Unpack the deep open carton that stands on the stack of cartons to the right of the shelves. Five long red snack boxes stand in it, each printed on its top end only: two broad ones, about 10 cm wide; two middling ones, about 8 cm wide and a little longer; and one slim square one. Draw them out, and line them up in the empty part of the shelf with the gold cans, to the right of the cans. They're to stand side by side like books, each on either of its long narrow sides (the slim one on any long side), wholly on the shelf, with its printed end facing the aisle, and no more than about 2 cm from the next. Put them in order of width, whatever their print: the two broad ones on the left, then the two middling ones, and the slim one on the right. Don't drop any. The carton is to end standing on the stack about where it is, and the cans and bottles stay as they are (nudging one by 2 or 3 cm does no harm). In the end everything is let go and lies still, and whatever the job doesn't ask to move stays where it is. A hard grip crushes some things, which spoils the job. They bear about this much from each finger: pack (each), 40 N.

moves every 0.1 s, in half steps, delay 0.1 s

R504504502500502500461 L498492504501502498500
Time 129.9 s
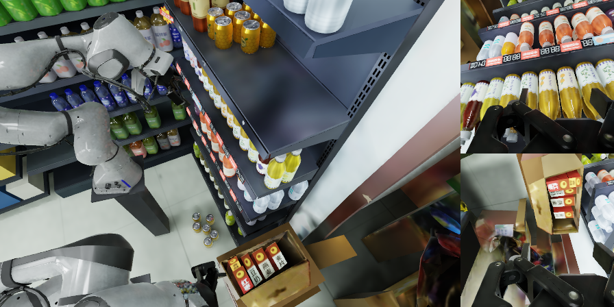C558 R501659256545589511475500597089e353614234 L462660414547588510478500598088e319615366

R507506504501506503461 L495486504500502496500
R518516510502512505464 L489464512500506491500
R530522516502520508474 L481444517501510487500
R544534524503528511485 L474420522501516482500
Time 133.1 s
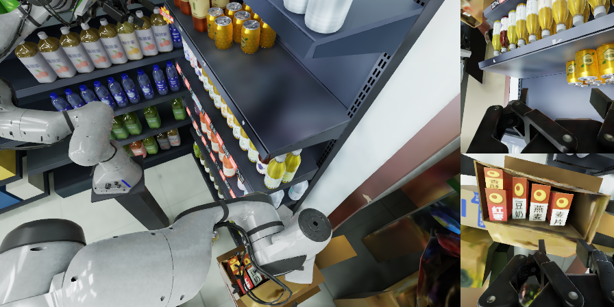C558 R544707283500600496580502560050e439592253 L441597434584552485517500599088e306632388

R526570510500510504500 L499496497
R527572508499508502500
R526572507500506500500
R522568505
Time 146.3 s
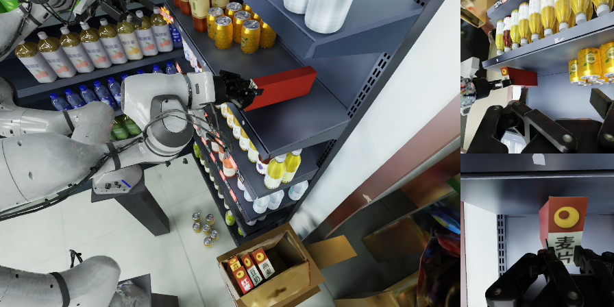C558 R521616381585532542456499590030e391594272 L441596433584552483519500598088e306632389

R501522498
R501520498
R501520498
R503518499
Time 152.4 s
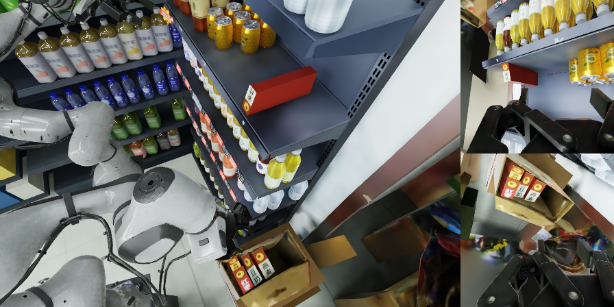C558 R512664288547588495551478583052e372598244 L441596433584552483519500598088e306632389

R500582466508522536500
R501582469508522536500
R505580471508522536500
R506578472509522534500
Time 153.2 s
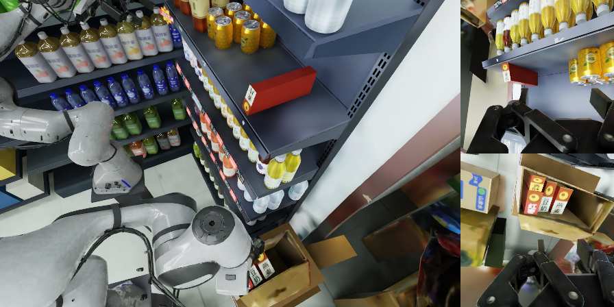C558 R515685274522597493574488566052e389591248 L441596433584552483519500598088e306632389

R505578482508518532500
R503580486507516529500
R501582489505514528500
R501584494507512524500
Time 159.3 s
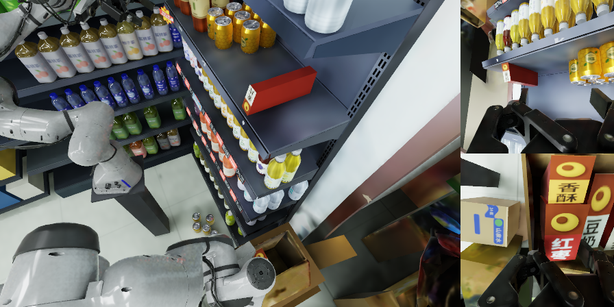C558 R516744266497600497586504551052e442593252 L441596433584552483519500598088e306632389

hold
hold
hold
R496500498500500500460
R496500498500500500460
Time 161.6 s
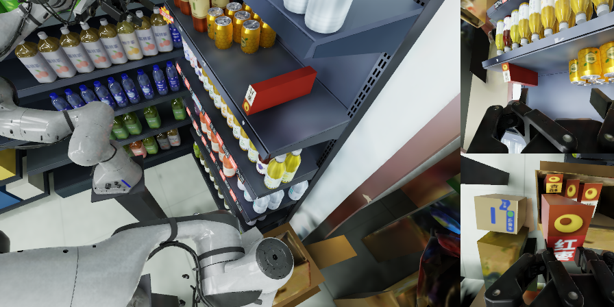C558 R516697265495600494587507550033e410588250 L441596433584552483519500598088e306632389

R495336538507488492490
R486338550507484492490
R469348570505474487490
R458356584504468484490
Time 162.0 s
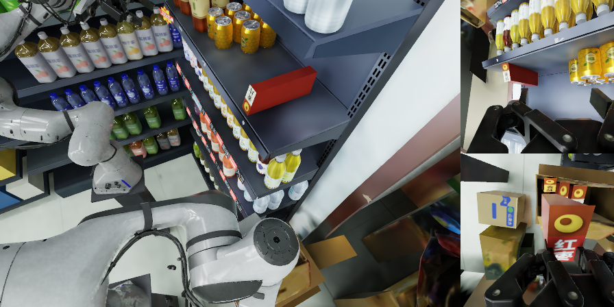C558 R516678266498600493585505552033e402588249 L441596433584552483519500598088e306632389

R445364595502462480490
R438370601503458479490
R434372600501456478490
R432374599501456478490
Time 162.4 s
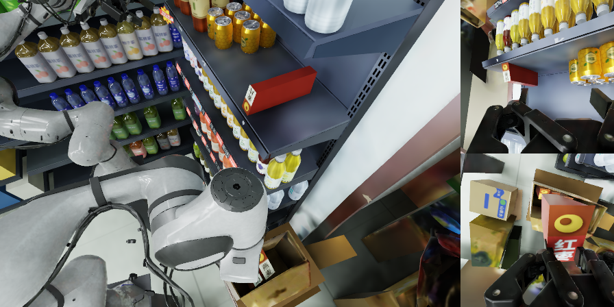C558 R509657280509599492575498566033e389591247 L441596433584552483519500598088e306632389

R433374598501456478490
R433374598501456478490
R434376599499456477490
R434376600499454477490
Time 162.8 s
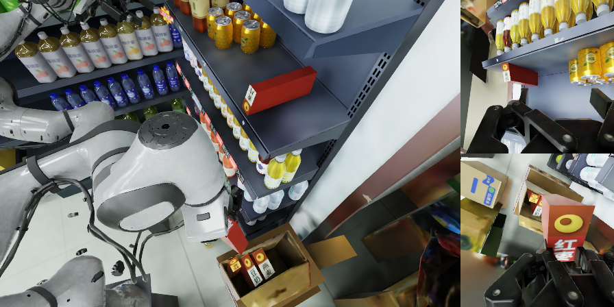C558 R499640293523597493560492580033e379594244 L441596433584552483519500598088e306632389

R434376600498454478490
R434376599498454478490
R439374599496454477490
R442374601495452477490
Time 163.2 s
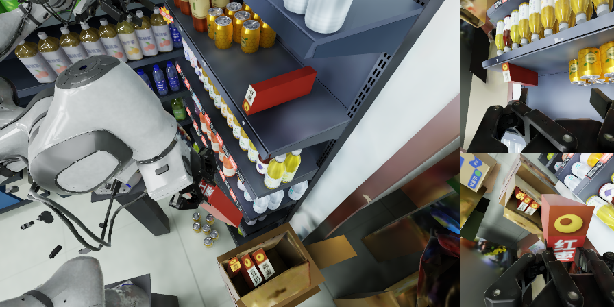C558 R491626305534594496544488589033e374597241 L441596433584552483519500598088e306632389

R454376600493450476490
R463376601492448473490
R479382596492448473490
R493386596493448471490
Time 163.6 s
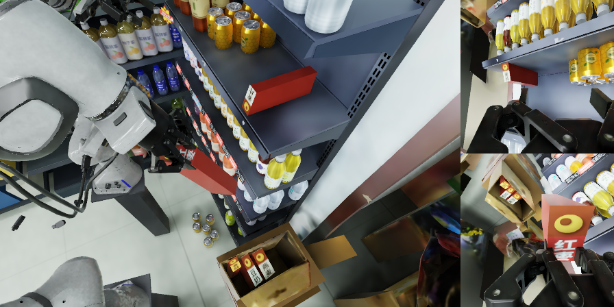C558 R481608320547588504518486597033e373598240 L441596433584552483519500598088e306632389

R511392597493446471490
R524396598492446468490
R536402597492444468490
R543406597492444468490
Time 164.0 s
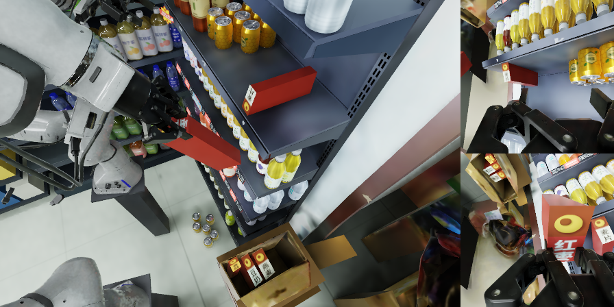C558 R481595330557581513494489599033e376597240 L441596433584552483519500598088e306632389

R546414591494446469490
R549420586496450470490
R554436580498456470490
R559450576499462468490
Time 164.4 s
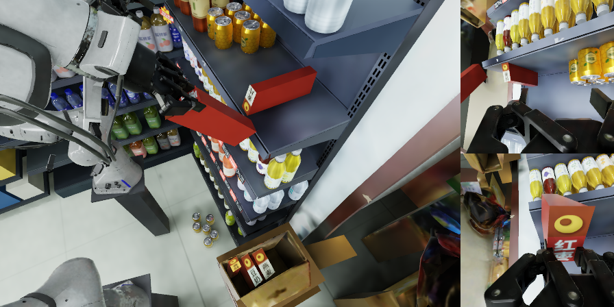C558 R487586340563574523470495595033e381594241 L441596433584552483519500598088e306632389

R560472569504470468490
R560492565506478469490
R558510557507484470490
R555518549509488471490
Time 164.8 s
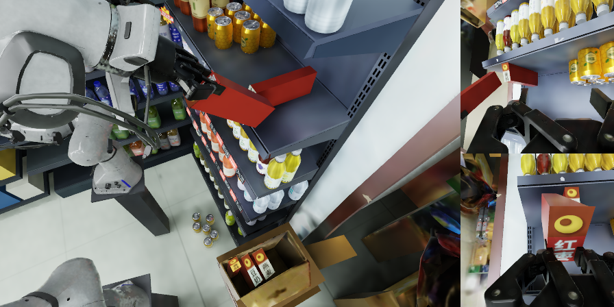C558 R495584348568566531460498592033e384593242 L441596433584552483519500598088e306632389

R554520543511492472490
R553520541512494470490
R554520539514496471490
R553520541514496471490
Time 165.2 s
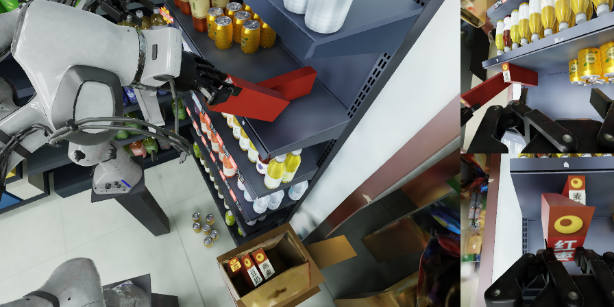C558 R505591354575556536457499590033e385592243 L441596433584552483519500598088e306632389

R551524540513498473490
R550524539512498474490
R548528538511496476490
R546528537510496478490
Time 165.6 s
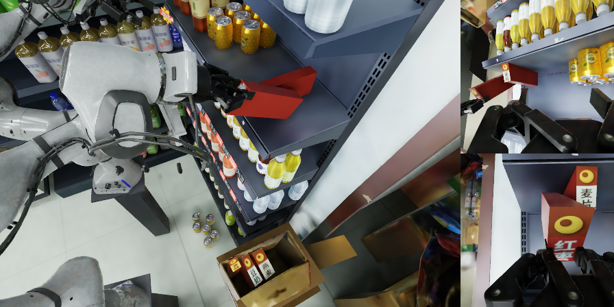C558 R513598358580546538457500590033e386592248 L441596433584552483519500598088e306632389

R543532535511496481490
R541542534510496482490
R537550532508496486490
R536558531507496488490
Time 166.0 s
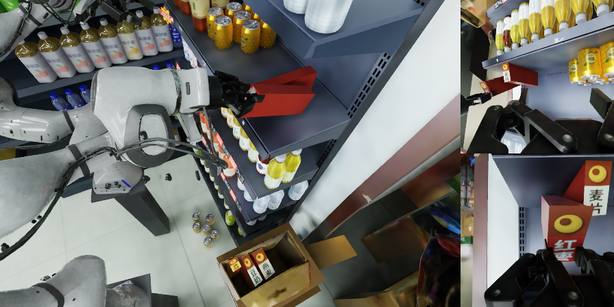C558 R519604362584537540457500590033e387592255 L441596433584552483519500598088e306632389

R532560529505496491490
R528558524504496493490
R521544520503496495490
R515536518503496495490
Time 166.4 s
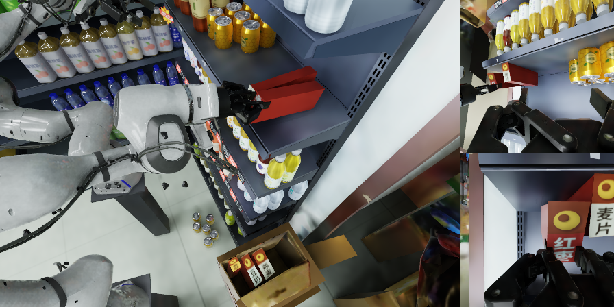C558 R524613365585534541456500590033e388593263 L441596433584552483519500598088e306632389

R512528516503496495490
R510524515
R507520513
R505514512
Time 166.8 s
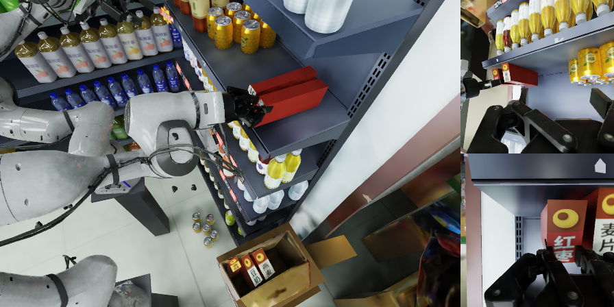C558 R526617366585533542456500590033e389593268 L441596433584552483519500598088e306632389

R503512511
R502512508
R504514509
R502512508
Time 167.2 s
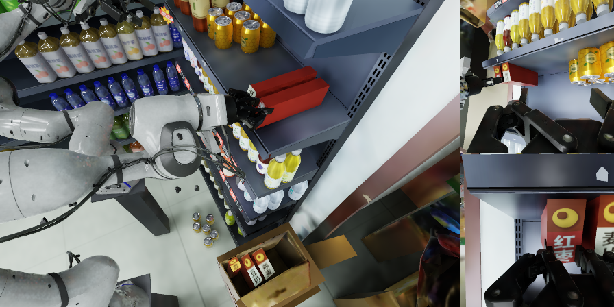C558 R527620367585533542456500590033e389594270 L441596433584552483519500598088e306632389

R501506507
R499502506
R497498505
R497498505
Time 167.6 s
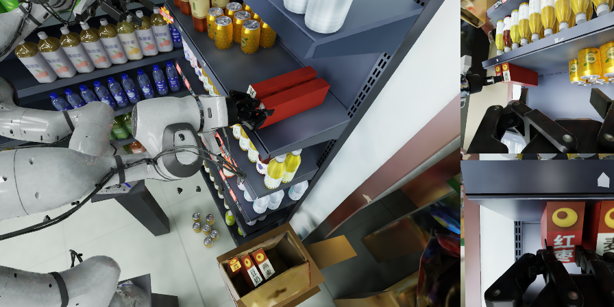C558 R528621368585533542456500590033e389594272 L441596433584552483519500598088e306632389

R497498505
R497498505
R498498504
R498498504
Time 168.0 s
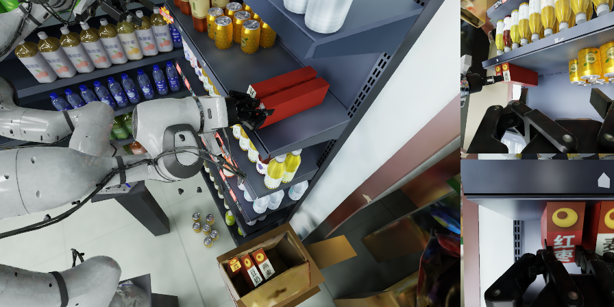C558 R528621368585531543455500589033e389595273 L441596433584552483519500598088e306632389

R498498504
hold
hold
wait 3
R500498500502500501516
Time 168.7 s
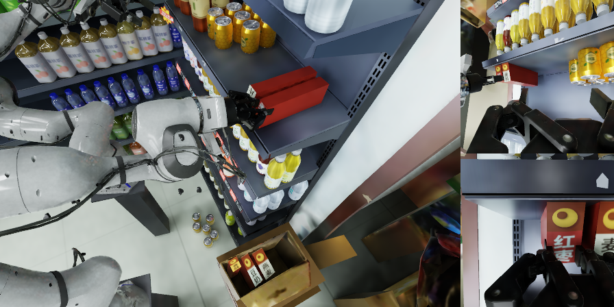C558 R528621368585531543455501589033e389595273 L441596433584552483519500598088e306632389

R501498498502500501515
R494496494502500501516
R489494487500500500509
R479492484
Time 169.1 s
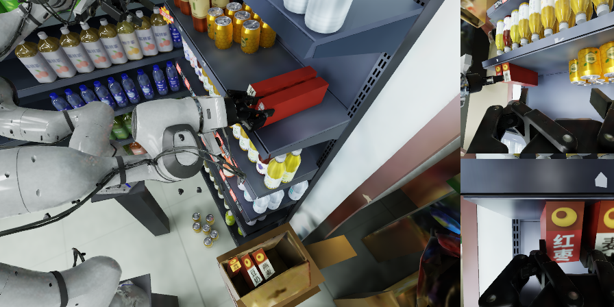C558 R527621368585531543455500589048e388595273 L441596433584552483519500598088e306632389

R470492479
R462492477
R460494473
R452492467
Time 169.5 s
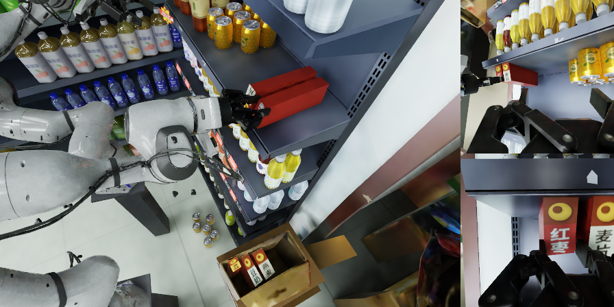C558 R524619367584529545454499589048e386595270 L441596433584552483519500598088e306632389

R445490459496504503500
R438492450495506504500
R437494445495508504500
R439506437493510508500
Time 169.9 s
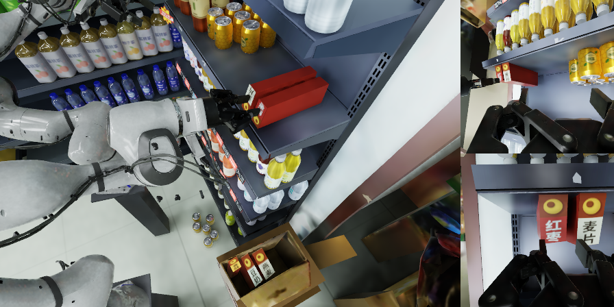C558 R517616365584529546453498588048e381596264 L441596433584552483519500598088e306632389

R444514431494514511500
R459530425496518516500
R473542421498522520500
R485550419498522524500
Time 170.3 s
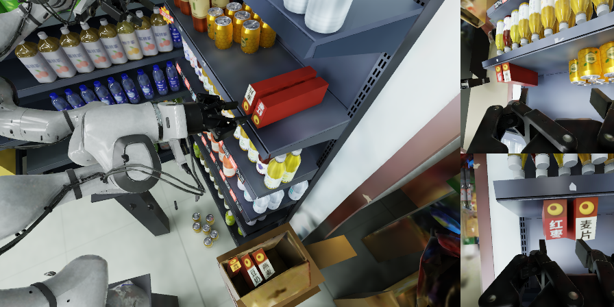C558 R508616356585532541459495591048e372598255 L441596433584552483519500598088e306632389

R491556420500524525500
R495556422501524528500
R495558422501524528500
R494558424502522529500
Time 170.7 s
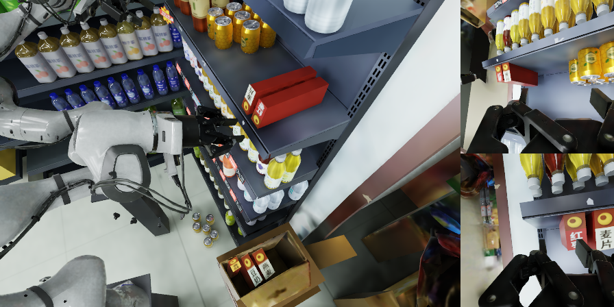C558 R508622346586540531470489595048e368600249 L441596433584552483519500598088e306632389

R492558423502522529500
R490560424502522529500
R490560424502524529500
R489560425504524530500
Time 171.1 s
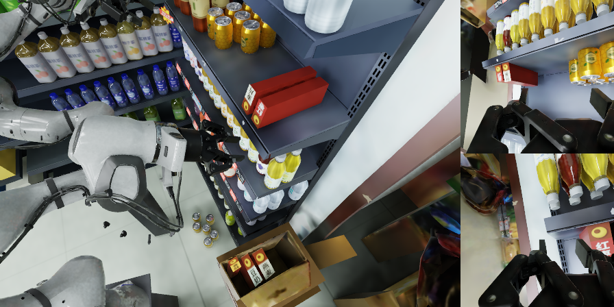C558 R508628335584549523483484597048e367601246 L441596433584552483519500598088e306632389

R487558424504522530500
R486558426504522530500
R486560426504522530500
R485560428504522530500
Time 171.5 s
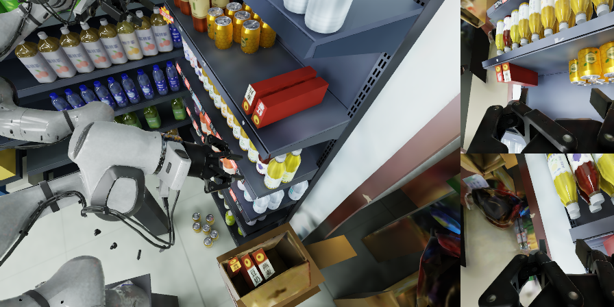C558 R509634325580558515497479598048e365602243 L441596433584552483519500598088e306632389

R484562430504522530500
R483562431504522530500
R483562431503520531500
R482562433505520532500
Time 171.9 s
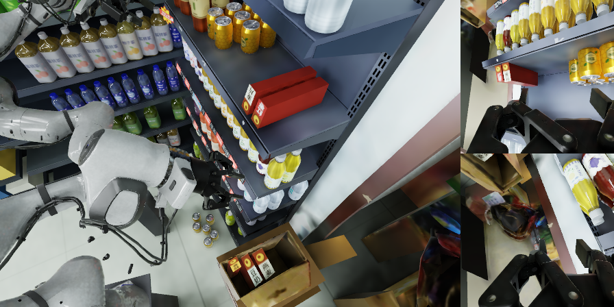C558 R509641315574566508511476596048e364603242 L441596433584552483519500598088e306632389

R483564436505522532500
R484566439507522533500
R483570440507524533500
R486572442506524535500
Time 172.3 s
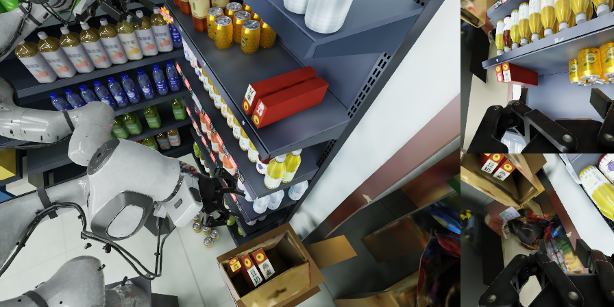C558 R508648305566575503525475593048e364603241 L441596433584552483519500598088e306632389

R488574443505526537500
R489578449505526537500
R492580452507528538500
R493584459507528541500
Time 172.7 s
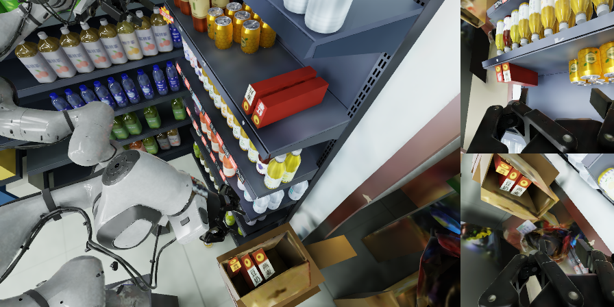C558 R507655298557582498539475589048e365602241 L441596433584552483519500598088e306632389

R493586462507528541500
R494588469507528541500
R494588474507528541500
R493586480508528543500
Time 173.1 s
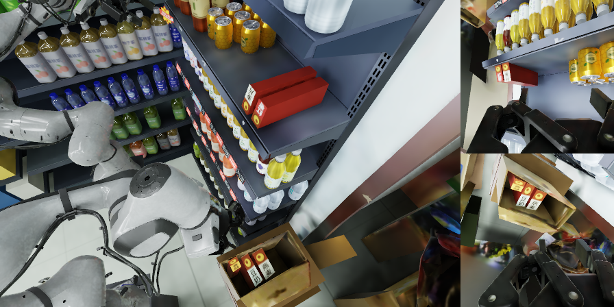C558 R507667290542590494557478579048e371599245 L441596433584552483519500598088e306632389

R494586485508528543500
R495584488508530543500
R496582491508530543500
R495582493509526542500
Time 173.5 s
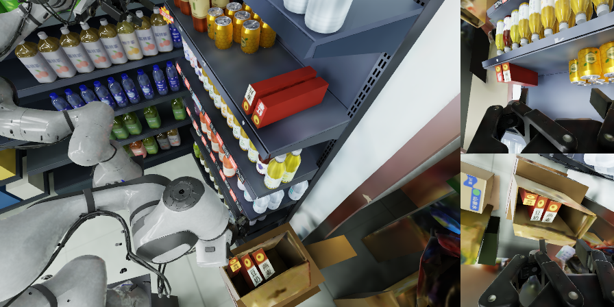C558 R507678287529595493569484570048e378595248 L441596433584552483519500598088e306632389

R497582494507524541500
R496582495508520536500
R492582498507518533500
R493582501507514529500
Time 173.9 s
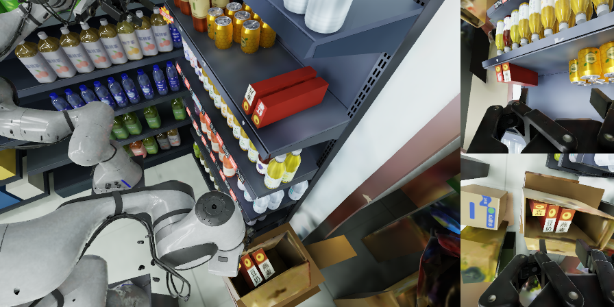C558 R507689284515599494580491560048e389591250 L441596433584552483519500598088e306632389

R494582503504512525500
R497584505505510521500
R497586505504508518500
R495590504506506515500
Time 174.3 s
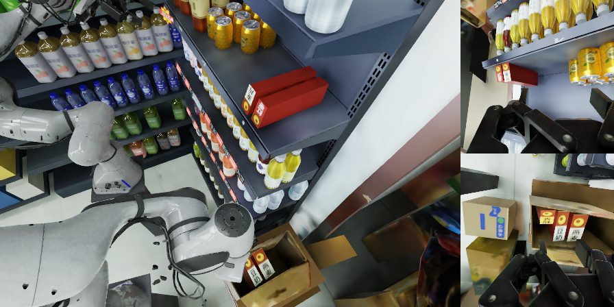C558 R507701283504600496585499553048e399589252 L441596433584552483519500598088e306632389

R491592504504504514500
R489592503503504511500
R487588502503502511500
R487570502502500508500
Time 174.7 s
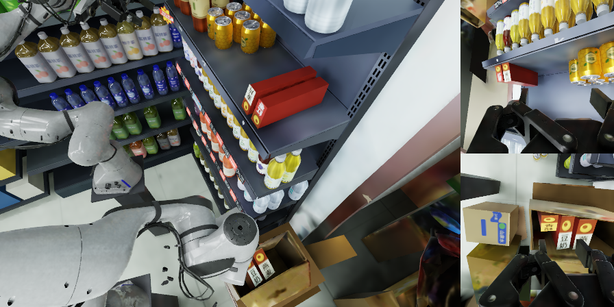C558 R507712283501600497586501551048e408588253 L441596433584552483519500598088e306632389

R487562502501500507500
R487554502501500507500
R487550502499500506500
R487546502499498506500
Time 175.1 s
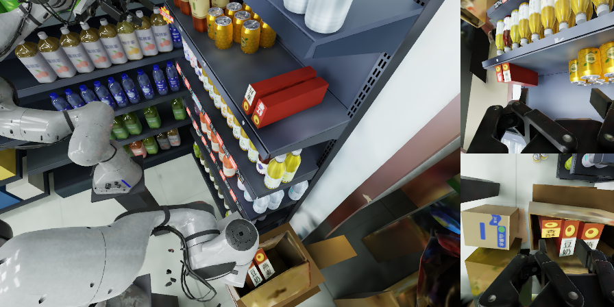C558 R507719283500600498587501550048e414588253 L441596433584552483519500598088e306632389

R487542502499498506500
R487534499499498506500
R487534499497498505500
R487534499497498505500
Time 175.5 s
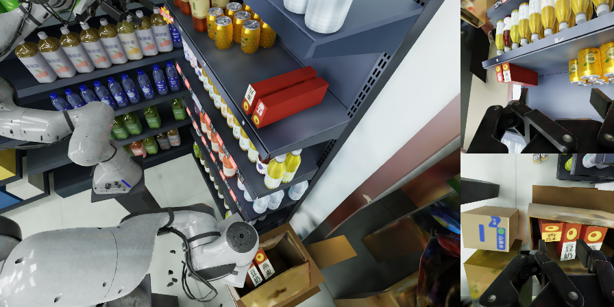C558 R507723283500600499587501549048e417588254 L441596433584552483519500598088e306632389

R487536499497496505500
R488534498497496505500
R488528498497496505500
R489524496497496505500
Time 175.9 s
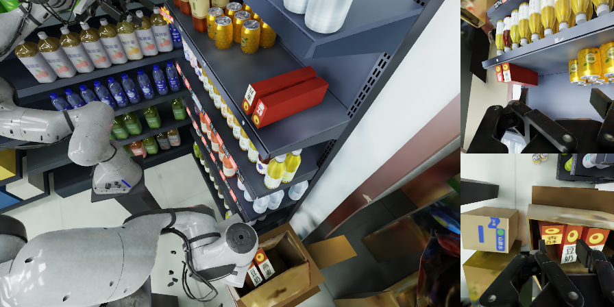C558 R507725283500600499587501549048e418588254 L441596433584552483519500598088e306632389

R489520496497496505500
R487518495497496505500
R486518497497496505500
R488516498497496505500
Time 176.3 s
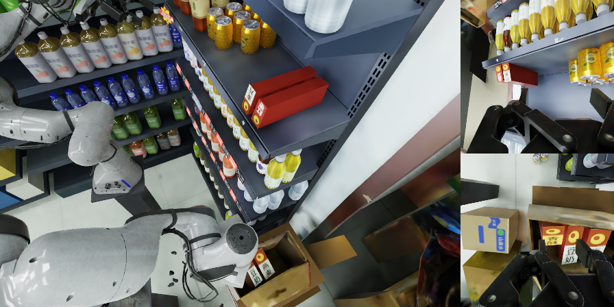C558 R507726283499600499587501550048e419588254 L441596433584552483519500598088e306632389

R492510498
R496506498
R500500500
hold
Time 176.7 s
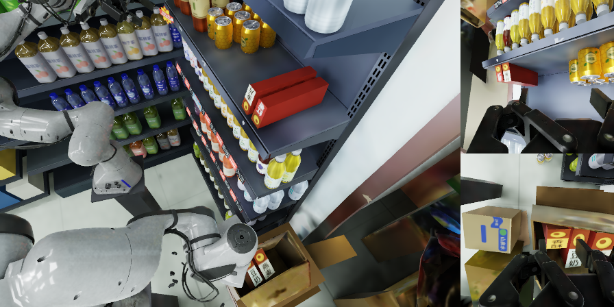C558 R505728283497600498586503551048e421588254 L441596433584552483519500598088e306632389

R502496501
R502496501
R502496501
R502496501
R502496501
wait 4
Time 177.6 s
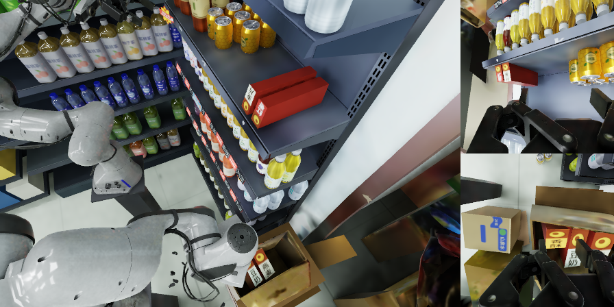C558 R506728283497600498586503551048e421588254 L441596433584552483519500598088e306632389

hold
R497506496
R498512495496500503500
R498528495
R497540496
R497540501
R503540504
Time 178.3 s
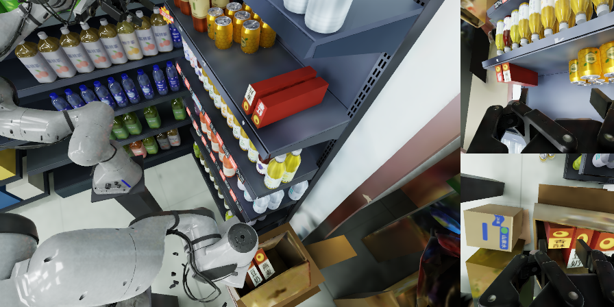C558 R505729282496600496585505552048e422588254 L441596433584552483519500598088e306632389

R506540506
R508538507
R506532506
R506530506502504496500
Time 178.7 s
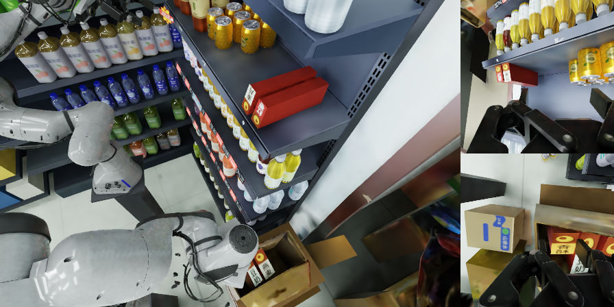C558 R504734282495600496585507552048e427589255 L441596433584552483519500598088e306632389

R506528506503504495500
R507528504503504495500
R505530503
R504526502
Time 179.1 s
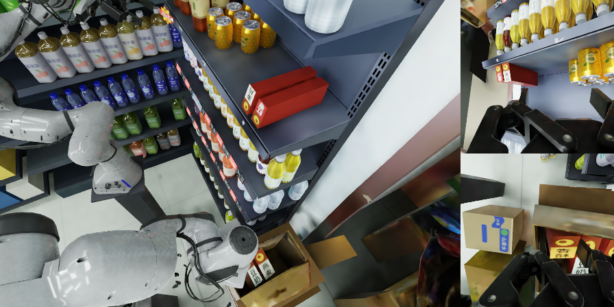C558 R505737282495600496586506551048e430590255 L441596433584552483519500598088e306632389

R501520503
R501514503
R503510504
R503510504
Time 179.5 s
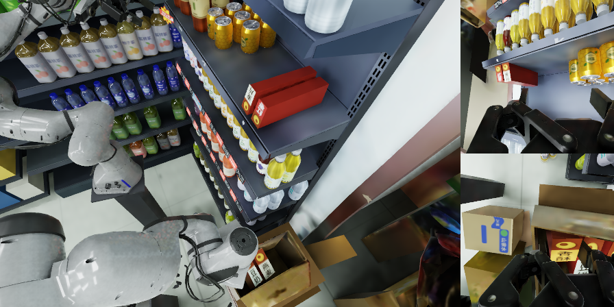C558 R505738282495600496586506551048e432590255 L441596433584552483519500598088e306632389

R503510504
R499510502
R497508501
R496504498
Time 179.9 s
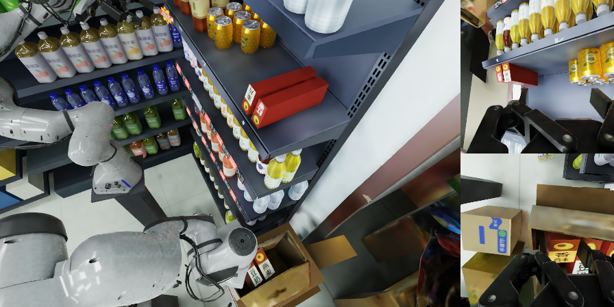C558 R505739282497600497586504550048e432590255 L441596433584552483519500598088e306632389

hold
hold
hold
hold
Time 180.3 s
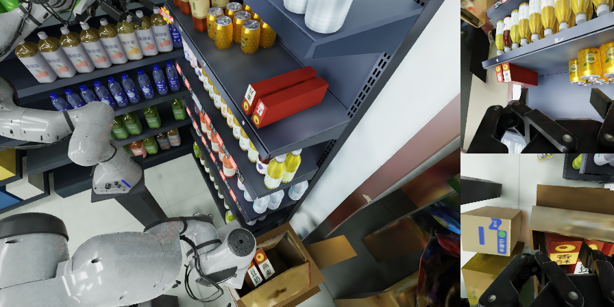C558 R505740282497600497586504550048e433590255 L441596433584552483519500598088e306632389

R500498500500500500460
R500498500500500500460
R500498500500500500460
R500498500500500500465
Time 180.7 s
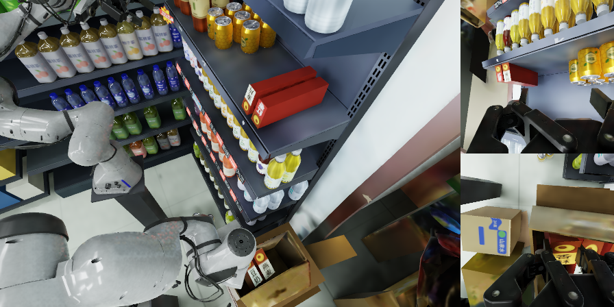C558 R505740282497600497586504550031e433590255 L441596433584552483519500598088e306632389

R500498500499500502474
R500498500499500502475
R501488498499500502475
R502478496
R507450492
R510422490
